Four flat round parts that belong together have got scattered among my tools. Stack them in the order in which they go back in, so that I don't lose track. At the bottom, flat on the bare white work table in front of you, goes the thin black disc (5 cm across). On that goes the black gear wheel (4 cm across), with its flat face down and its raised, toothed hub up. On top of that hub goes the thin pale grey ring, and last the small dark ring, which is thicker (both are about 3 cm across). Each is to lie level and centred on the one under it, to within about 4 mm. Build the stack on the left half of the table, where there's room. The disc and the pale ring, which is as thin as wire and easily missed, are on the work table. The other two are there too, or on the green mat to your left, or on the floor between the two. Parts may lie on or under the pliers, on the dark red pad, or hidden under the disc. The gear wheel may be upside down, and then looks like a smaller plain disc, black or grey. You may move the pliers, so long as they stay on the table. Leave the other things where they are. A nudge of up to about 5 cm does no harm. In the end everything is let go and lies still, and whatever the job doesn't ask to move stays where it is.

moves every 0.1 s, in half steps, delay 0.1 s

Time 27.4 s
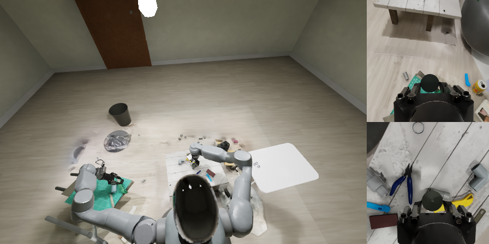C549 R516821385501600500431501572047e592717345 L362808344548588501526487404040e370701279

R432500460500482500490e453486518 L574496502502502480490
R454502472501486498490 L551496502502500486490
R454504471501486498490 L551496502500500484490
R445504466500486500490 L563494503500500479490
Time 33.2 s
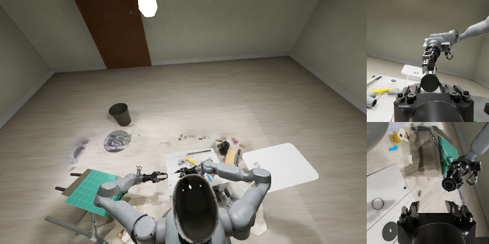C549 R476803356413549500453418532058e620736321 L458798352600502507507474404040e380724298

R481490495503494534500
R474492495501494534500
R471494500502496530500e473550494
R471496498503496526500e471546498
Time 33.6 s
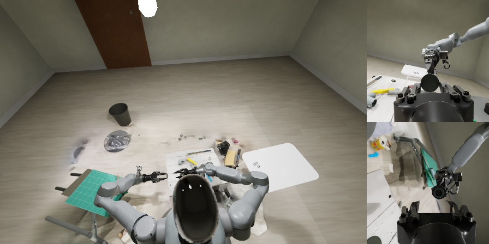C549 R472800354404526496474408528058e618743319 L458798352600502507507474404040e380724298

R475496501502496521500
R485500502499498510500
R489500503499500510500
R487496501501498513500
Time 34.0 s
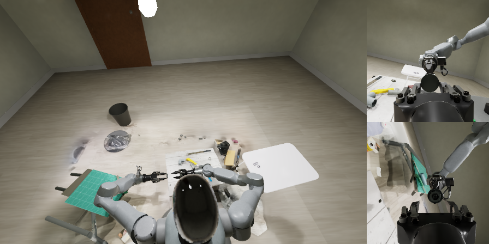C549 R468799354401514494485405526058e613750319 L458798352600502507507474404040e380724298

R488502499501498511500
R487498501501498511500e481502515
R490500499499498510500e481500517
R488504497500498508500
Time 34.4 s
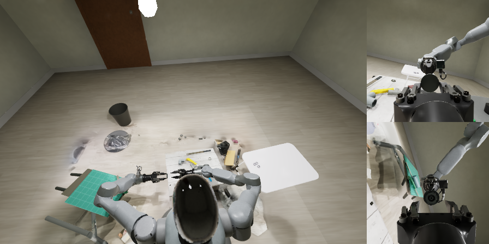C549 R465798354400505493494403525058e610752320 L458798352600502507507474404039e380724298

R490504497500498506500
R494502498
hold
hold
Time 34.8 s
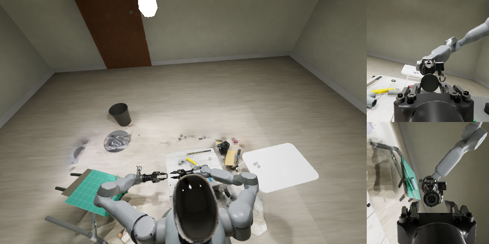C549 R464798354400501492497403525058e607753322 L458798352600502507507474404039e380724298

hold
R492500500
R484502500
R474502497
R471502498
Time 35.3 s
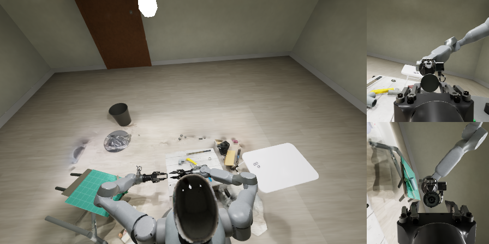C549 R462798354400501492497403525058e606754322 L458798352600502507507474404039e380724298

R476500497e482494518
R484500500e486488519
R490502497
R494504498
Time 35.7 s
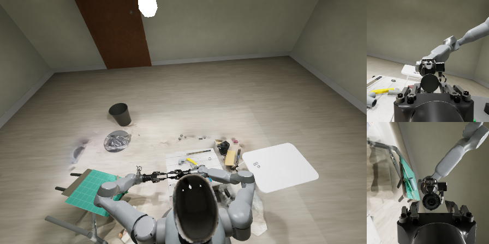C549 R458798353400501492497403525058e603753325 L458798352600502507507474404039e380724298

hold
hold
R499500502500500500469e497490510
R499500502500500500469e497490510
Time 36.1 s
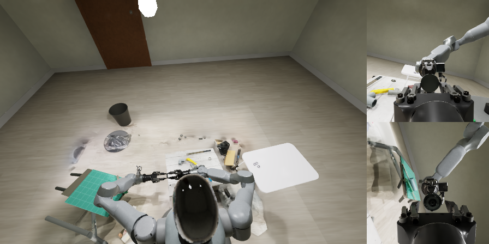C549 R457798353400501492497403525053e603753325 L458798352600502507507474404039e380724298

R500502500501500498479
R500500500500500500489
R501500498500500500489
R501500498500500500489
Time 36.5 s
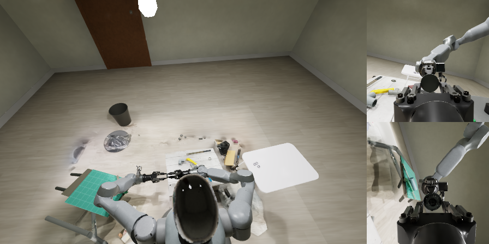C549 R457798353400502492496403525039e602752326 L458798352600502507507474404039e380724298

L500502500500500500520
L500500500500500500520
L500500500500500500515
hold
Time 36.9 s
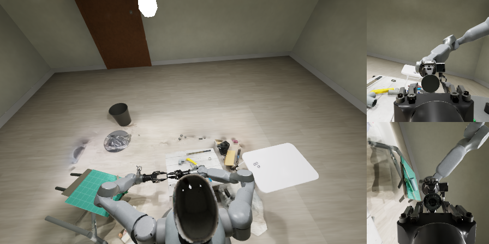C549 R457799353400502492496403525039e602752326 L458798352600502507507474404056e380724298

hold
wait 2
L476500497
L451500497
R510508507502500484490 L456512502501504517500
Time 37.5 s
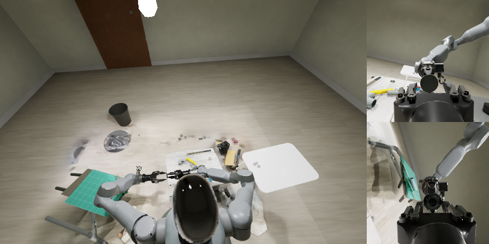C549 R457798353400502492496403525039e603752326 L457797351600502506506474404058e380724298

R521518514503500468490 L477518506506508529500
R527514516504500464490 L492510512510510532500
R526518510504498464490 L493514502507510533500
R526518510504498464490 L495514505507510533500
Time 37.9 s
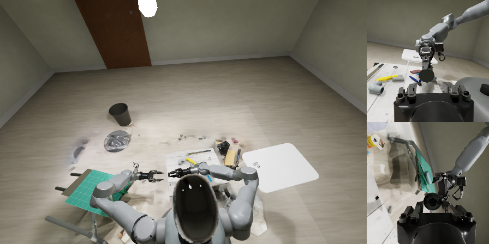C549 R461803356403524492475406523039e607743329 L450802352597523501506480402058e377717296

R526518511505500462490 L495512503507510533500
R526518510505498462490 L495512503507512533500
R524516509504498464490 L495512503507512533500
R523518513504498464490 L495512503507510533500
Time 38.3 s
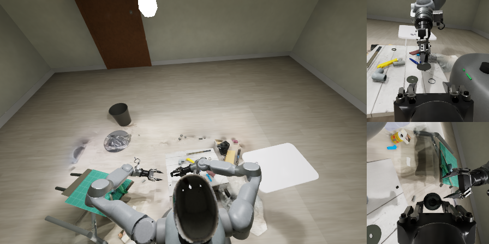C549 R467807359414551493449417521039e609734332 L448805353588547496502487401058e376707296

R521518508504498464490 L498512501507510533500
R520516510504498464490 L496514501507512533500e499472496
R521518508504496464490 L498514501507512533500e501476498
R520518510505498462490e464482525 L498510506508510531500
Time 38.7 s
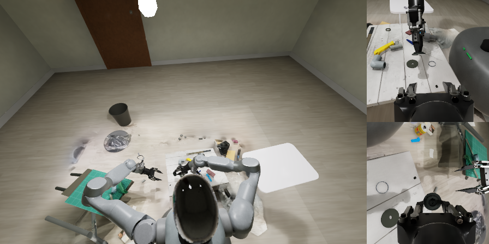C549 R472811362429570494430431519039e606727336 L446809354574567492498491400058e376700295

R520520510505498462490e458486525 L499510504508512531500
R517514513503498466490 L498514501507512533500
R518514518504498464490 L498514501507512533500
R520520516505498462490 L496514501507512533500
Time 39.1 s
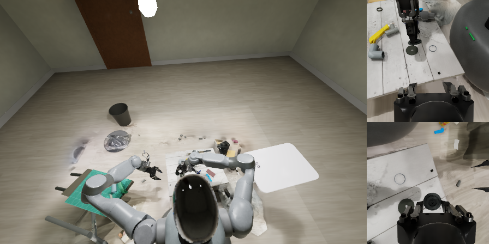C549 R479816365455589496412456517039e596722343 L444812356552585492491497400058e378693298

R519520514505498462490 L496514501507512533500
R519526514503498466490 L496514501507512533500
R517530513505498468490e435506517 L496516501507512533500
R516536511503500474490e445516511 L496514499506510531500
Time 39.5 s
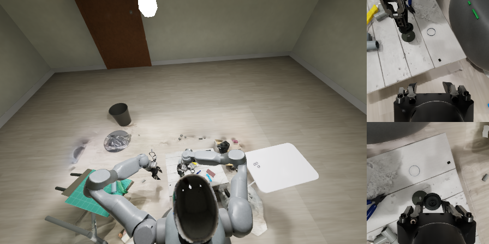C549 R484821368480598499403480515039e584718348 L443816357528596495484499401058e383687303

R505534505501500482490 L497510497504508524500
R507530506502500484490 L496508499503508519500
R503520503501498490490 L496506501503506513500
R504516501500498494490 L498506501503504511500
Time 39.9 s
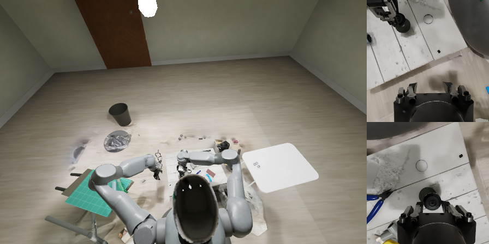C549 R486826369493600500401493515039e575720350 L442818357512599496478499402058e389684309

R505516504500500494490 L494506500503502513500
R506516502500500492490 L498504499501504511500
R504514501502500494490 L498504499502504509500
R501514502502500494490 L496506501504504509500
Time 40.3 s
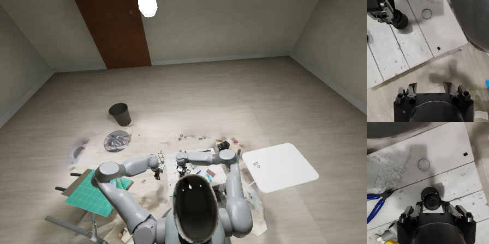C549 R487829370497600500401497515039e572720350 L441819357504600498476499403058e392682312

R504516501500500494490 L498506499502504509500
R504514501500500494490 L498504499502502509500
R504508501 L496504499500502506500
R500504500 L499502498
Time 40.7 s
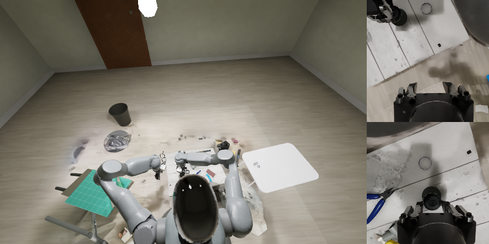C549 R488831370501600501401501515039e569721350 L441819358498600500475499403058e394682315

hold
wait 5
R500506494
R498512485
R497516487
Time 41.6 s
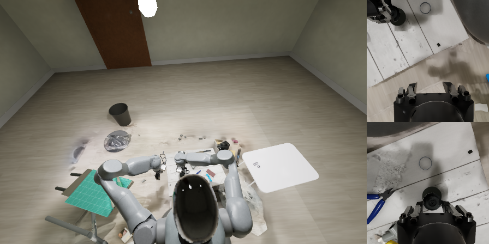C549 R488832370502600501401502515039e569722350 L441820358497600499474499403058e395682315

R498516493
R498512499
R500510500
R498506499
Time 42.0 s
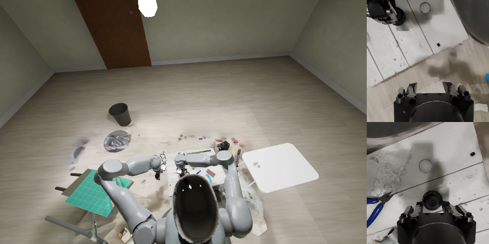C549 R488835368502600500401502515039e568723350 L441820358497600499474499403058e395682315

R498504499
R498502501502500501519 Le507492504
R500500500502500501519e505508497 Le507492504
R499500498499498502514e505508497
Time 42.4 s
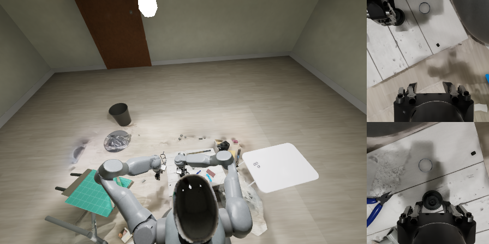C549 R488836368502600501401502515047e568724350 L441820357497600499474498403058e395681315

hold
hold
hold
hold
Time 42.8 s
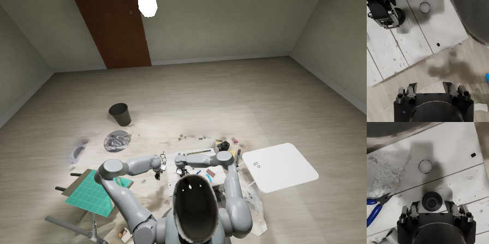C549 R487836368501600501401501514056e569725350 L440820358497600499474498403058e395681316

R499484502
R500468500
R514450510500504500514
R531444517500508500514
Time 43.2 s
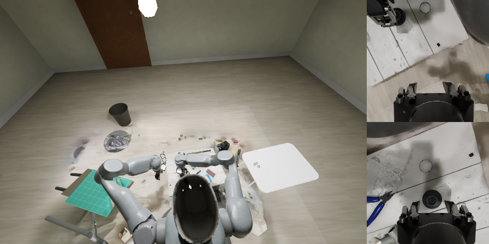C549 R488832368501600501401501515058e570722350 L440820358497600499474499403058e395681316

R537446523500508500509
R547464526500508500500
R557478533500510500500
R565486535500512500500
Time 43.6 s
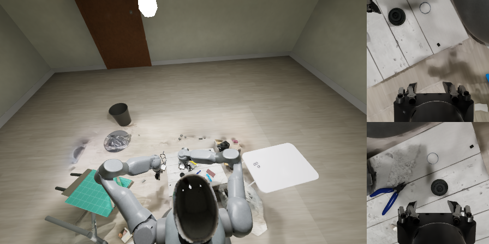C549 R496823373501600501402501521069e578717350 L440820358497600499474499403058e396681316

R565492535500512500500
R563496534500512500500 Le509490505
R563500536500512500500e536482489 Le509490505
R564500537500512500500e536480489 L525502492500508500514
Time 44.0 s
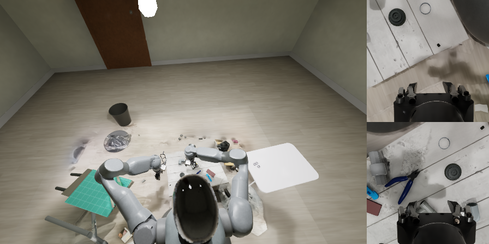C549 R508821381501600501404501529069e587715347 L441820358497600499474499403058e397680316

R570502538500512500500 L554502484500516500514
R567502535500512500500 L570502480500520500510
R566500537500512500500 L568502480500520500500
R564500537500512500500 L568504480500520500500
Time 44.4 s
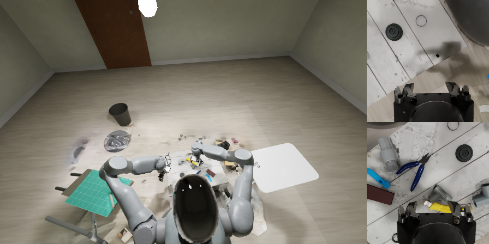C549 R520821387501600501407501536069e594713345 L449820356497600500465499406071e401679320

R566500537500514500500 L568502480500520500500
R566500537500512500500 L566502479498520499500
R568500540500512500500 L566502481498520499500
R566500537500514500500 L566504481500520500500
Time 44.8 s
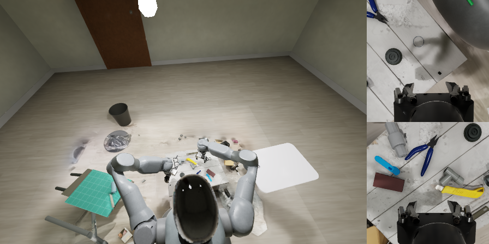C549 R534821395501600501410501544069e600712342 L464820352497600500451499413072e410680326

R566504537500514500500 L566506479500520500500
R564506537500512500500 L566508479498520499500
R559508533499510498500 L559508481500518500500
R540506520498508499500 L536506489500510500500
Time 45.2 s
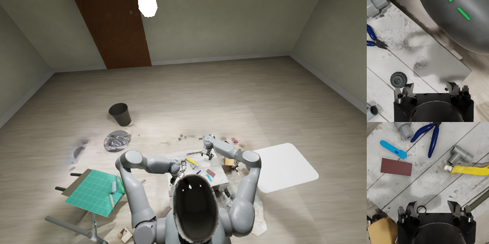C549 R547821403501600501414501551069e603712341 L477821349497600501439499421072e419681331

R528514512 L526514491500506500500
R526522511500504500500 L525520492500506500500
R526522511 L525520492
R523518508 L518514497500504500500
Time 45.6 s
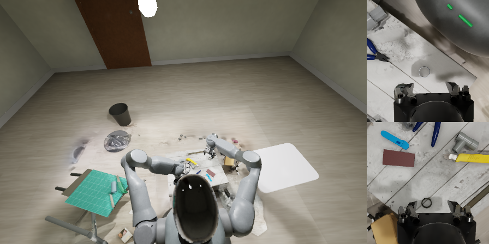C549 R552824406501600501416501555069e604713340 L483824347497600501435499424072e424683334

R517514507 L513512497
R515512506498502499500 L513510497
R511510505 L511510497500502500500
R508510502 L509508498
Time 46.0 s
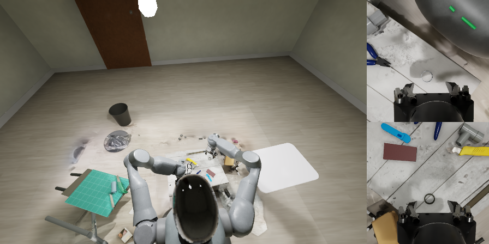C549 R556826408501600500417501556069e604715340 L486826346497600501433499426072e426685336

R506510502 L509508498e497516503
R508512502500502500500 L509508498500502500500e497518503
R508510502 L507508496
R506506500 L504504499
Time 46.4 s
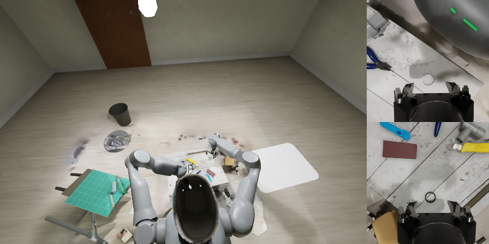C549 R557828409501600500417501556069e603715340 L487827346497600501432499426072e427688337

R504504499
R502504499
R502504499
hold
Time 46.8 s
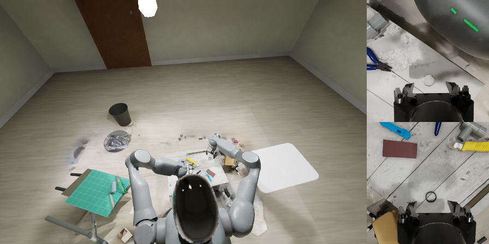C549 R558828409501600500418501557069e603716340 L488828346497600501432499427072e427688337

hold
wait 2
R501516498 L499516504
R499534498 L498532508
R499538496 L495536503
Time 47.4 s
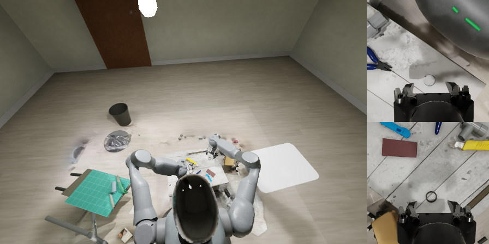C549 R558830409501600500418501557069e603717340 L488830346497600501432499426072e427689337

R496530499 L498532501
R498520501 L500522500e491530502
R498514499 L501516498e488526499
R498508499 L502508499
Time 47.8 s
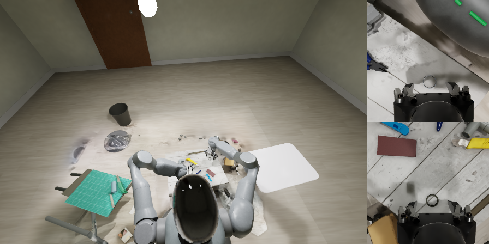C549 R558836409501600500418501557069e602719341 L487835347497600501432499427072e428695338

R498506499 L502506501
hold
hold
R498500501500500500460 L500500500500502500460
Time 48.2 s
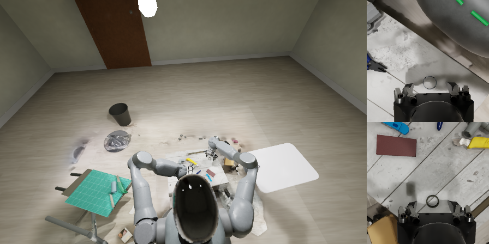C549 R558837409501600500418501557069e601720341 L487836347497600501432499426072e427696338

R498500501500500500460 L500500500500502500460e492506498
R498500499500500500460 L501500498500500500460e492506498
R500500500500500500476 L501504496499498498475
R500500500500500500488 L502502499501500498487
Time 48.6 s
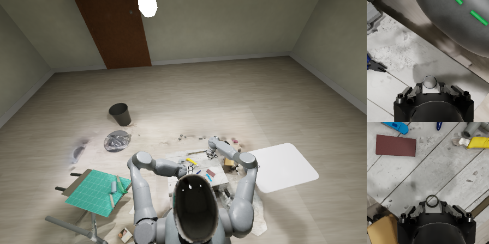C549 R558837409501600500418501557028e601720341 L487836347497600501432498427031e427697338

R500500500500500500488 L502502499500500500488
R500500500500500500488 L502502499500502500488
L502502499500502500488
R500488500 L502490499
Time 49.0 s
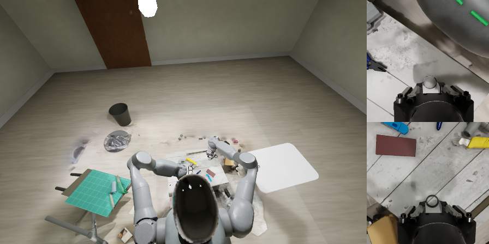C549 R558837409501600500418501557028e601720341 L487836347497600501432498426030e426696338

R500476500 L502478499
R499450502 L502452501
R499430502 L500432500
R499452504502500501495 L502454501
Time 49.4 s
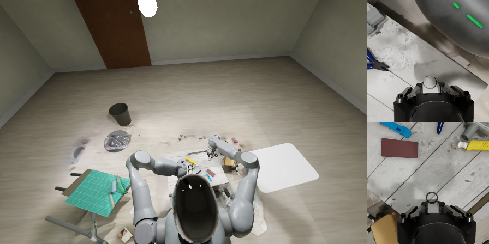C549 R558831408502600500417502556018e603718340 L487830347497600501432498427030e425693337

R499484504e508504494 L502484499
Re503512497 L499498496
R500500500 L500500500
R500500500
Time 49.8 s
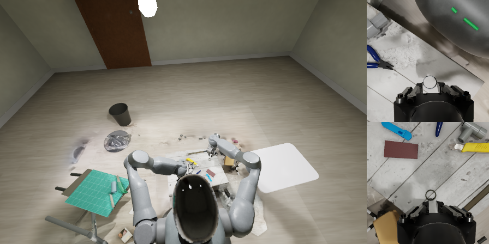C549 R558827409502600500417501556015e604716340 L488826347497600501432499427030e424690336

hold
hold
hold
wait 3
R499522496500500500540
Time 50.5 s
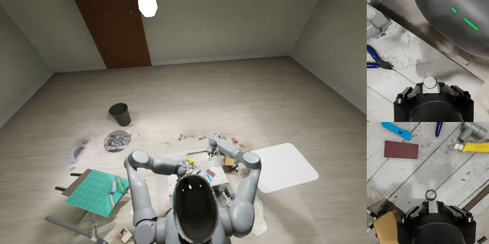C549 R558827409502600500417501556015e604717339 L488826347497600501432499427030e424690336

R496542491500500500540
R499546489498500499540
R501536498498500499524
R501522502500500500513
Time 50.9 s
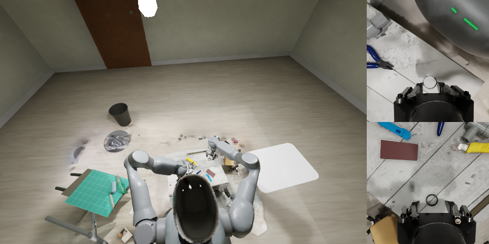C549 R557834407501600500417501556060e604720340 L488826347497600501432499427030e424690336

R500516500500500500505
R500510500
R502506501
hold
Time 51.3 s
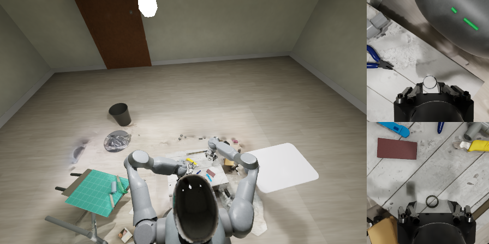C549 R557837407501600500418501557069e602721340 L488826347497600501432499427030e424690336

R500502500
R500502500500500500460
R500502500500500500460
R500502500501500498460
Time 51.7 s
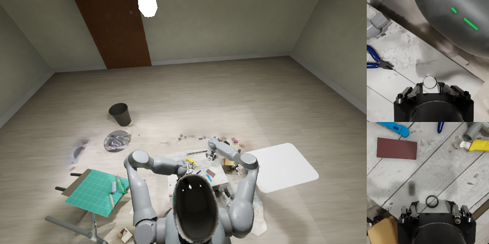C549 R557837407501600500418501557049e602721340 L488826347497600501432499427030e424690336

R500500500500500500476
R498500499500500500487
R500500500500500500488
R500500500500500500488
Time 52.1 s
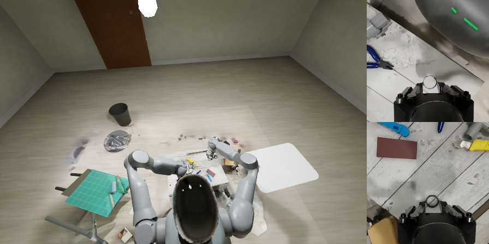C549 R557837407501600500417501556028e602721340 L488826347497600501432499427030e424689336

R500490500 L497482524
R500480500 L495466548500504500490
R499478502 L495464555
R499464502 L494486559502502499490e494504498
R499452502 L493502560500504500490e495518503
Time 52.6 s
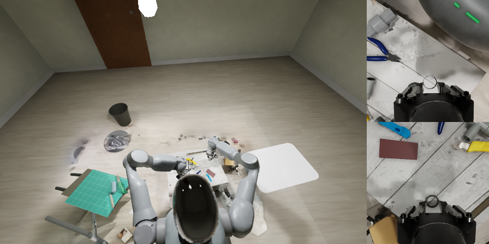C549 R557834407502600500417502556028e603720340 L487821355497600501430498429030e424686335

R498450506e517488492 L491506560502502501490
R499472502e510496494 L498502537
R498490501 L498512520
L500522516500502500490
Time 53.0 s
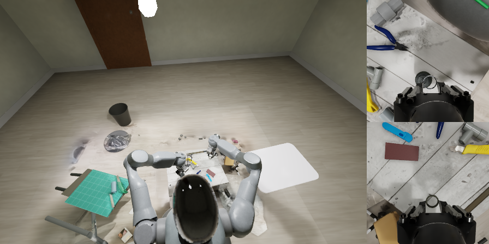C549 R557827407501600500417501556028e605718339 L486822364497600501429499430030e424690336

L497522518e497530503
L498518516e493528502
L501514511
L499510510500502500490
